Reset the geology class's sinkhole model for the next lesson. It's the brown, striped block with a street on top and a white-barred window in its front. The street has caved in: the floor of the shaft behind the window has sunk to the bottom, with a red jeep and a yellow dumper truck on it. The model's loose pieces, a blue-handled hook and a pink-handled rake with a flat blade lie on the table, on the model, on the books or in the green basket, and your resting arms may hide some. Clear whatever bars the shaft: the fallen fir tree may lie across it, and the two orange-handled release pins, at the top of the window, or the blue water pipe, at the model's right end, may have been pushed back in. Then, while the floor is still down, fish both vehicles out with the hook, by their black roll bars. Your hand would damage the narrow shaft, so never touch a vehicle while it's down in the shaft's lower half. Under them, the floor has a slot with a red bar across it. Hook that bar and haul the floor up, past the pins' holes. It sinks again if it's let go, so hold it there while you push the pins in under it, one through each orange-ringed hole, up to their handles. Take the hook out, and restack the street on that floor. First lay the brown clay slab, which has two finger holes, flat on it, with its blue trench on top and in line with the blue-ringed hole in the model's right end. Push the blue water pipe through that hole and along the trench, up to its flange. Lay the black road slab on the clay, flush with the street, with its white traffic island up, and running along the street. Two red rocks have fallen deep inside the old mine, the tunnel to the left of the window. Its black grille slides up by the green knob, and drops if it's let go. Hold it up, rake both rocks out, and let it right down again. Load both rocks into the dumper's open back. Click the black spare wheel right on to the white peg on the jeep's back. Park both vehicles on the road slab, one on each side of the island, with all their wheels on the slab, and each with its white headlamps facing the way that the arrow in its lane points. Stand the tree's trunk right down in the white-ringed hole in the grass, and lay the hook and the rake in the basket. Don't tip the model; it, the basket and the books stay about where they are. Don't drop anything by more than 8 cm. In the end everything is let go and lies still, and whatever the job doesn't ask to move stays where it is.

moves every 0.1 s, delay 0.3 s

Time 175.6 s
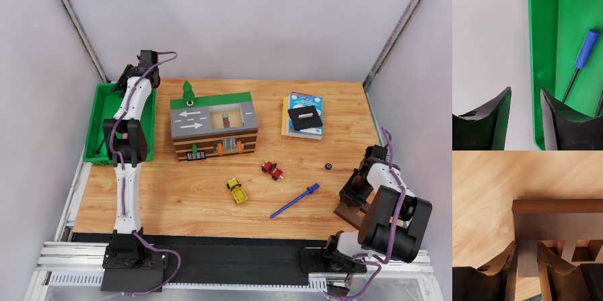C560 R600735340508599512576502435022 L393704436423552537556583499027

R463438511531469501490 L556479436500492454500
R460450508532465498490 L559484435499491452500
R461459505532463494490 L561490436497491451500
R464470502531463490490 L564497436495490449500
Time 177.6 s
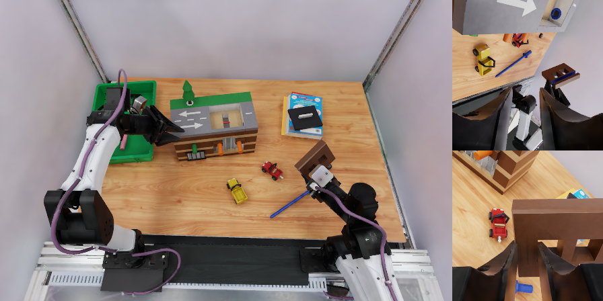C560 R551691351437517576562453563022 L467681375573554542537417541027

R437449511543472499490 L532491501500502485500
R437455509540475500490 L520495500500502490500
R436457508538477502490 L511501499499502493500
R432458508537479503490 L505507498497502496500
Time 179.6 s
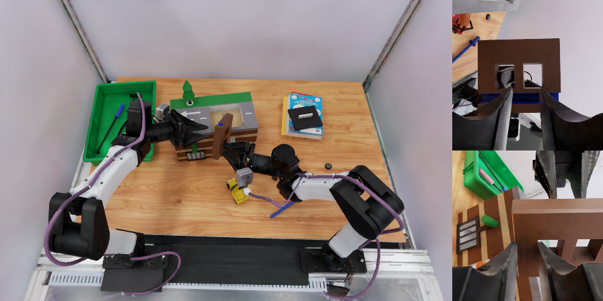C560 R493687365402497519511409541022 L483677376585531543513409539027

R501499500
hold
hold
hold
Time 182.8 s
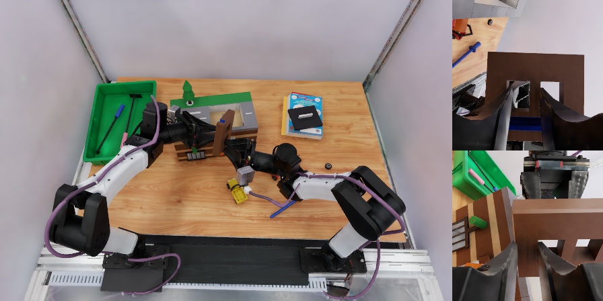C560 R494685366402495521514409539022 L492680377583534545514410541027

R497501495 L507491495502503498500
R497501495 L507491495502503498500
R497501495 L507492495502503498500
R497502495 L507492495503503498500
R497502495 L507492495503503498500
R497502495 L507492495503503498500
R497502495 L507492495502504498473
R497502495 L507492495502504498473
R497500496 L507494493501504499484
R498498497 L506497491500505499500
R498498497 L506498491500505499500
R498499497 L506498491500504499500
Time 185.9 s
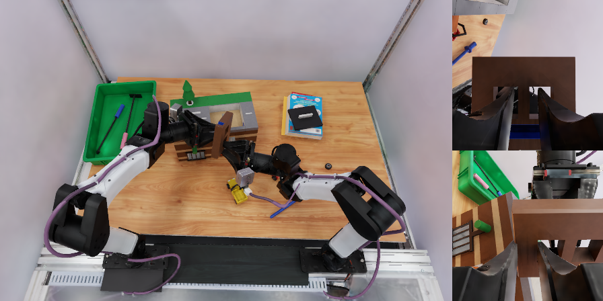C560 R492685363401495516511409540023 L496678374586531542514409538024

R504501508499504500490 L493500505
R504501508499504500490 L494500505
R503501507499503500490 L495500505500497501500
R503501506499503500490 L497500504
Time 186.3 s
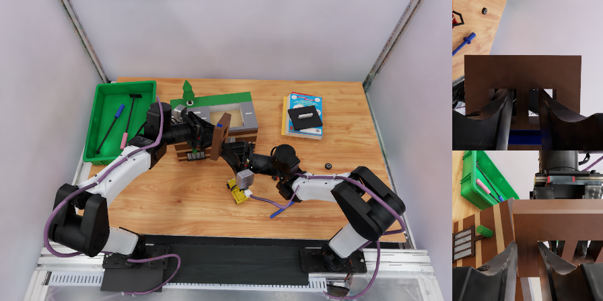C560 R492685363401495515511409540022 L495678374586530540514409538025

R502501504 L498499504
R502501504 L499499503
R501501503 L499498503
R501501502 L499498503
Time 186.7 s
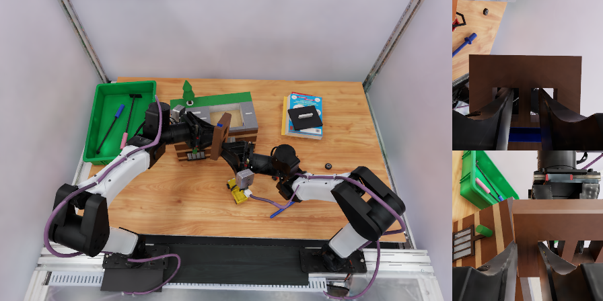C560 R492685363401495516511409540022 L495678374586531541514409539025

L499498503
L500498502
L500498501
L500497501
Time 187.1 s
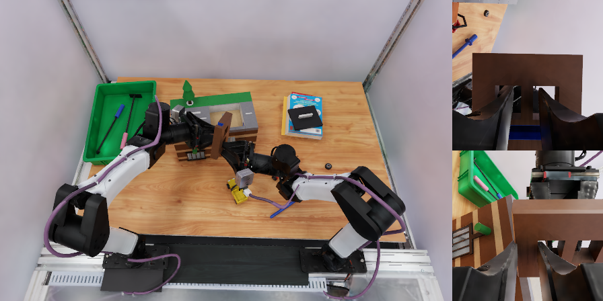C560 R492685364402495518512409539022 L494678375585532542514409539025

L500497500
L500497500
hold
hold
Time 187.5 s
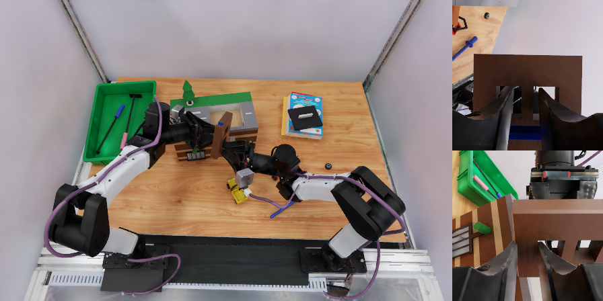C560 R492685364402495518512409540022 L494678375585532542514409539025

hold
hold
L501500500500500500475
L501500500500500500475
L500500500500500500485
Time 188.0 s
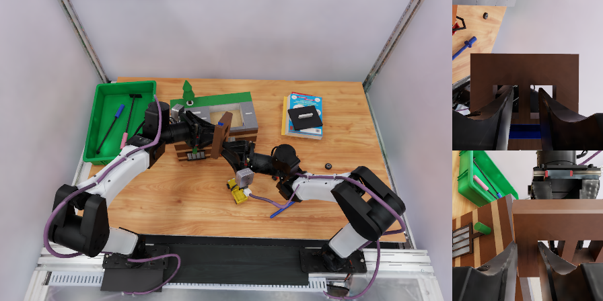C560 R492685364402495518512409540022 L494678375585531543514409539025

L500500500500500500489
L501500500500500500489
L501500500500500500489
hold
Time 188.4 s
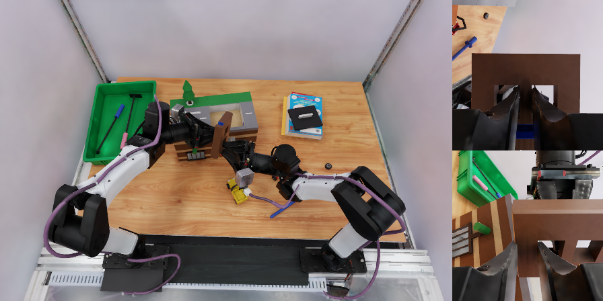C560 R492685364402495518512409540022 L494678375585531543514409539012

hold
hold
hold
R500501500500500500514
R500501500500500500511
R500501500500500500510
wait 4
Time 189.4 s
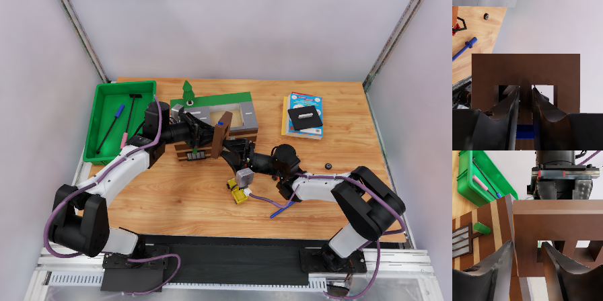C560 R492685364402495518512409540033 L494678375585532543514409539012

hold
R501501499
R503501499
R506501498
R509502496
R513502493
R516502490
R526497487
R534495484
R533495483502498501500
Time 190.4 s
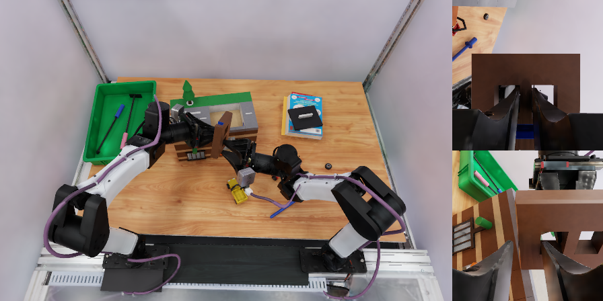C560 R495687365402496520512410541033 L494678375585532543514409539012

R526494484502497501500
R513496486502496501500
R506500488500496501500
R502502490500497500500
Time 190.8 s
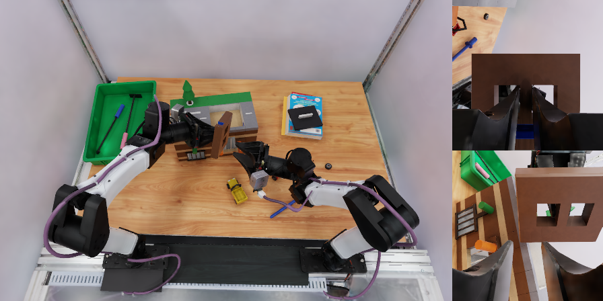C560 R505686363402496521513409540033 L494678375585532543514409539012

R501501492
R501501493
R501500493
R501500494
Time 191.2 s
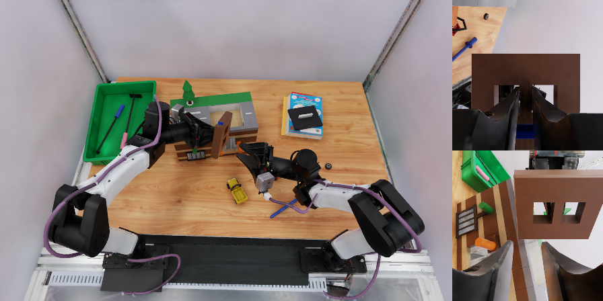C560 R506686361402495520512409539033 L494678375585532543514409539012

R501498496
R500498498
hold
hold
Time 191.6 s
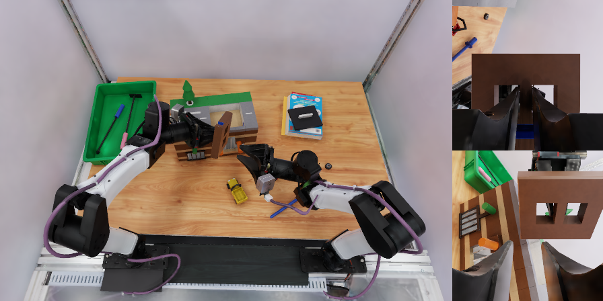C560 R506686360402495519512409540033 L494678375585532543514409539012

hold
L496497501503500508490
L492494502506499516490
L487492505510498529490
L482497505511497540490
L480506506511497547490
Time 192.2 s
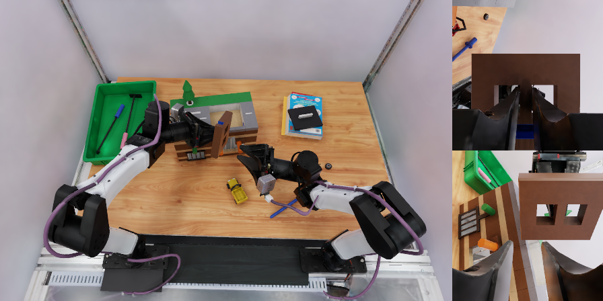C560 R506686360402495518512409539033 L494675376584533544517408536012

L479517506509497552490
L480532513507495555490
L479540519505494557490
L482541528507493557490
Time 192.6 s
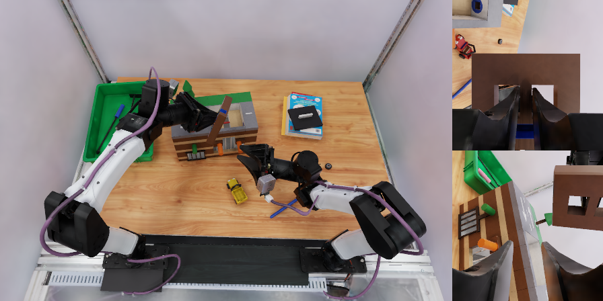C560 R506686360402495518512409539033 L492663381569546555544412518012

L483537536509493557490
L487536545510493556490
L489535551511493556490
L491535550511493552490
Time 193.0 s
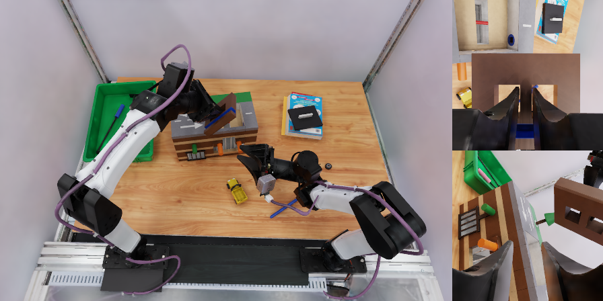C560 R506686360402495518512409539033 L493668390541566563579439512012

L491535545510493550490
L491534524507495538490
L492531508504496528490
L490526495501496518490
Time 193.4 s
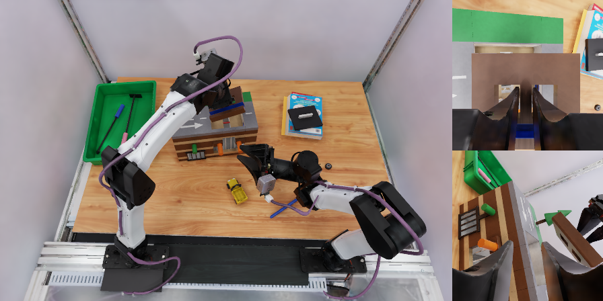C560 R506686360402495518512409539033 L498677407509568573597476510012

L492521494501497512490
L492519495500497510490
L491514496500497508490
L491507497500498507490
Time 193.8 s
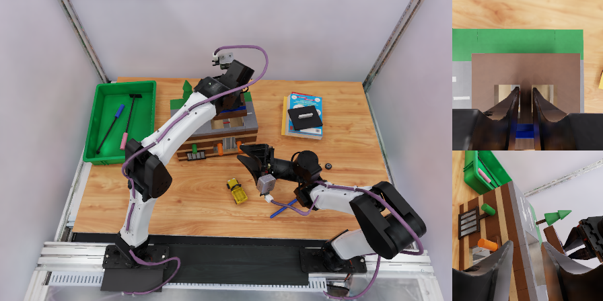C560 R506686360402495518512409539033 L499683409497565576599492511012

L491507496500498507490
L490508495499498507490
L490508495499498507490
L492508495499499506490
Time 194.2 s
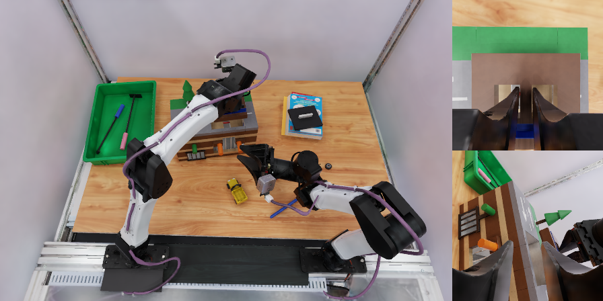C560 R506686360402495518512409539033 L499685409496565576599494511012

L494505496499499505490
L496501497
L497497498
L498498498
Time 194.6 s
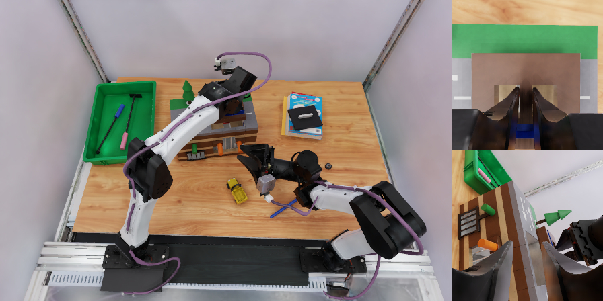C560 R506686360402495518512409539033 L497688409491565575599499513012

L498498498
L499498499
L499497499
L500497499
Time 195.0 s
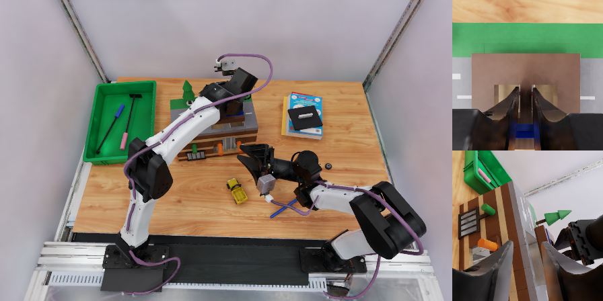C560 R506686360402495518512409539033 L497688408490565576599500513012

L501497500
L501496500
L501496501
L501496501
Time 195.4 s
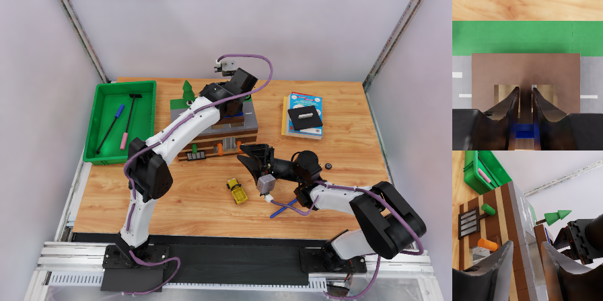C560 R506686360402495518512409539033 L496688408489565575599501513012

L501498500
L502500500
L503503500
L503506500500501498490
L503509500
L503512500
L504513500
L504513501
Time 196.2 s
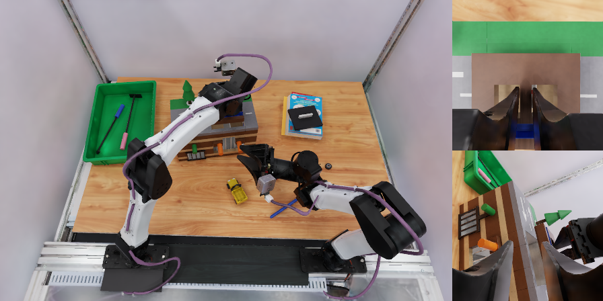C560 R506686360402495518512409539033 L496688408490565575599501513012

L504512501
L505512501
L505511501
L504512501
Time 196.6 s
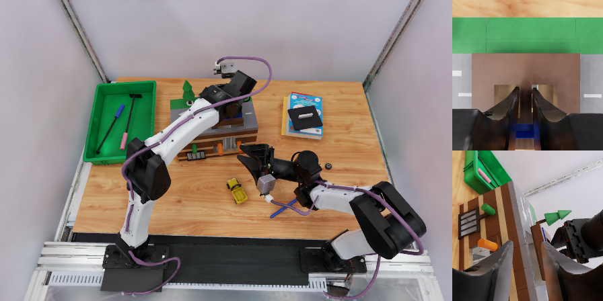C560 R506686360402495518512409539033 L496690407489565575599501513012

L504512501
L504512501
L504509501
L504507501
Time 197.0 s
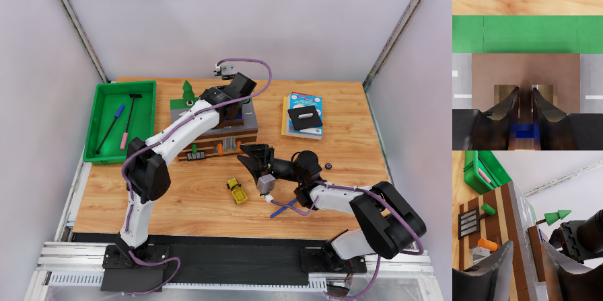C560 R506686360402495518512409539033 L496692408489565575599501513012

L504508500
L504508500
L503508500
L503508500
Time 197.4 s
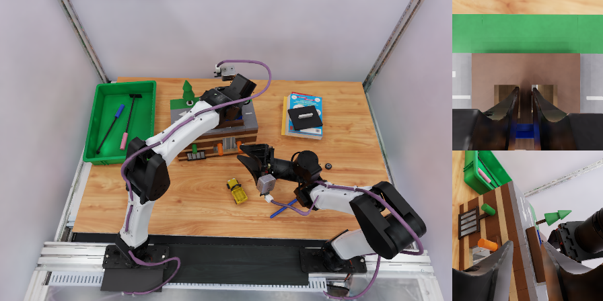C560 R506686360402495518512409539033 L496692408490565576599500513012

L502507499
L501505499
L501503499
hold
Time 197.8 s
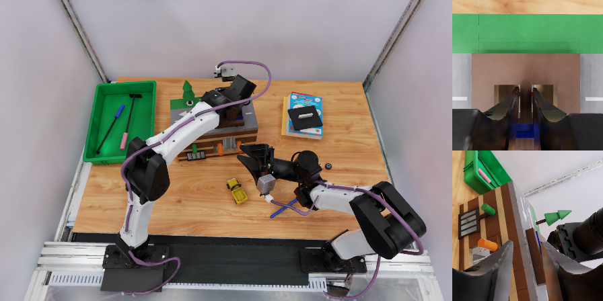C560 R506686360402495518512409539033 L497693408491565576599499513012

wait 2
L501504500
L501508500
L501512500
L501514500
L500511500
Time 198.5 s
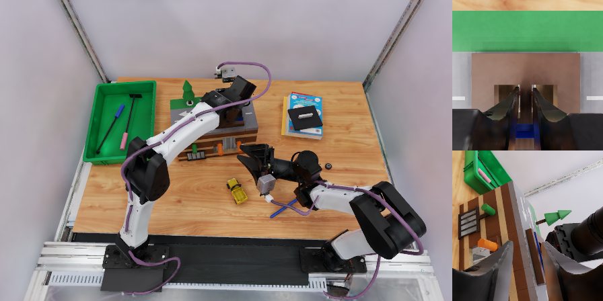C560 R506686360402495518512409539033 L497695408491565575599500512012

L501509500
L500508501
L500507500
L500507501
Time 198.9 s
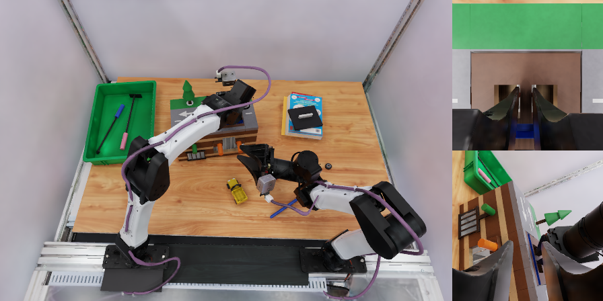C560 R506686360402495518512409539033 L497699408491565575599500512012

L500506501
L500504501
L500503501
hold
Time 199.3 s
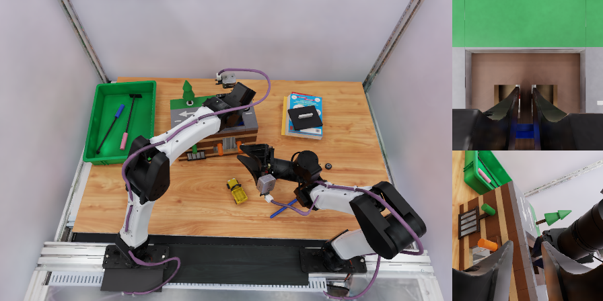C560 R506686360402495518512409539033 L497701408491566575599500512012

hold
hold
R500500500500500500510 L499501501500499501516
R500500500500500500510 L499501501500499501516
R500500500500500500507 L499500501500500501515
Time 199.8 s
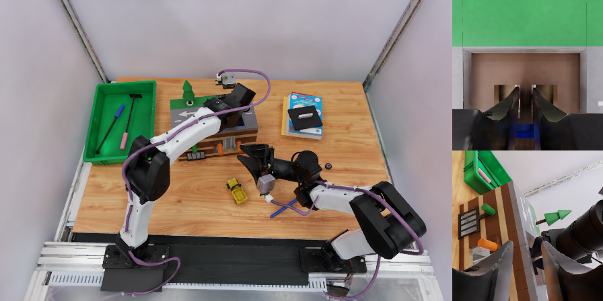C560 R506686360402495518512409539033 L497701408491566575599499512012

hold
hold
hold
hold
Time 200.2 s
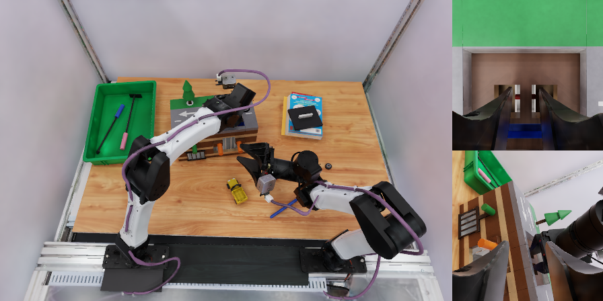C560 R506686360402495518512409539042 L497701408491565575599499512026

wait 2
R503504508490504500500 L500490496
R506508516481508500500 L501479491
R511514525469514501500 L501465485
R515516533461520501500 L503453481
R520515536457526503500 L500455481
R524514534456529505500 L497460482
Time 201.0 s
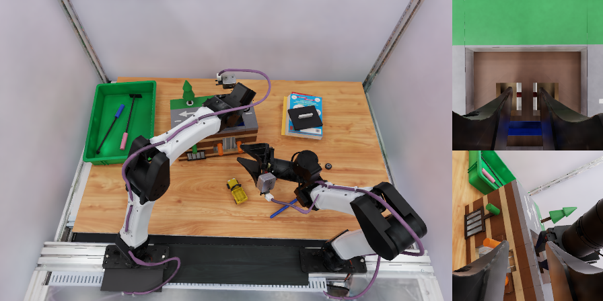C560 R507688361402498521513414550042 L498699407491566574599501511027

R529516527457532507500 L493474487500497499500
R534517523457534509500 L492483491500496499500
R536517519459536509500 L493488494501497499500
R538516517459537510500 L495488496502497499500
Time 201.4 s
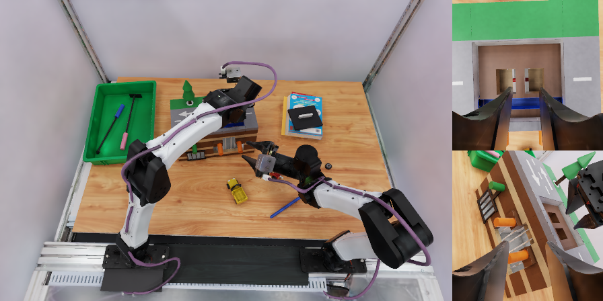C560 R513693368410508542529440575042 L500689403493566575600501509027

R540517515460538509500 L497487497502497498500
R541517515460538509500 L497487498502497498500
R543518513460538508500 L498487498502498498500
R543520510460538508500 L499489499502499498500
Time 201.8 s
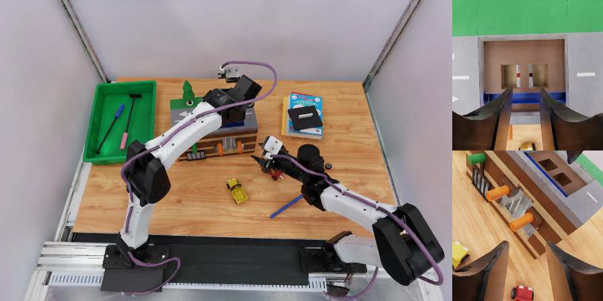C560 R523698371425522562557474578042 L499689402491567574599502510027

R544522506460538507500 L499493499
R544523502460537507500 L500497500
R545525499460536506500
R545529497459535506500 L501503500
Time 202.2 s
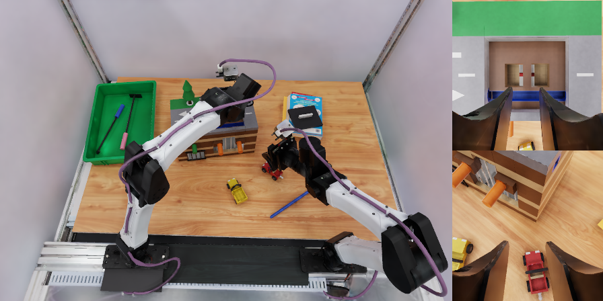C560 R534703373446543572582506557042 L498686401491566575599500512027

R546533494458534505500 L501504500
R545533491458534504500 L501504500
R545532487458533504500 L501504501
R545530484459532504500 L501504501
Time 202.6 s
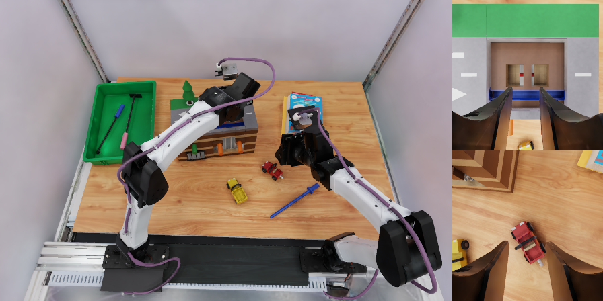C560 R547710374466567566594528520042 L498685401491565575599499512027

R543524477459532504500 L501504501
R539518470460532505500 L501504501
R534510465461532506500 L501503500
R530505461461533507500 L501503501
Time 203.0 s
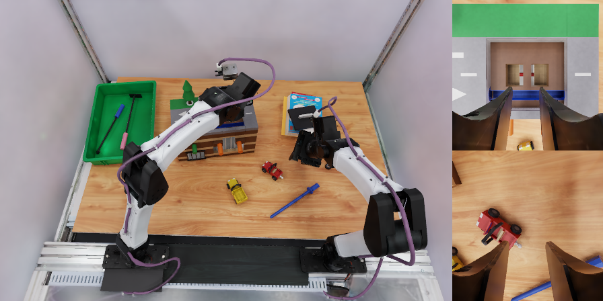C560 R562719372483588544592531475042 L498685401491565575599499512027

R526501461462532507500 L501503501
R521498461463530507500 L501503500
R514495465469524506500 L501503500
R509493470474520506500 L501503501
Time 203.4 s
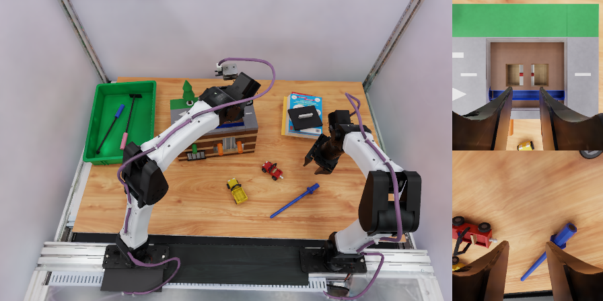C560 R573722365488598518575521437042 L498685401491565575599499512027

R503493477481512504500 L501503500
R499494484487506503500 L501503500
R497495489491502502500 L501503500
R497496492493501502500 L501503500
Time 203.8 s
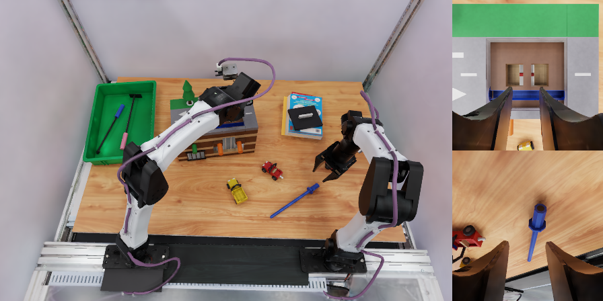C560 R578721359485599498557507418042 L498685401491565575599499512027

R498496494494500502500 L501502500
R498496495495500502500
R499497495496500501500
R499498495497500501500
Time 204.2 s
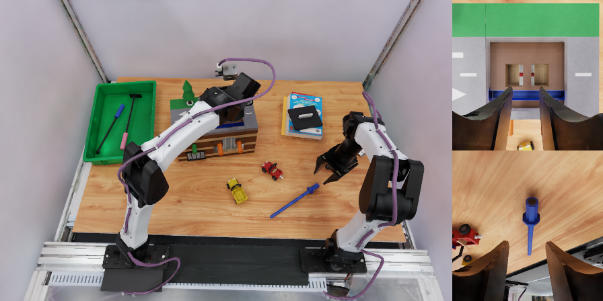C560 R578721357484599495555505417042 L498686401491566575599500512027

R500499496
hold
hold
hold
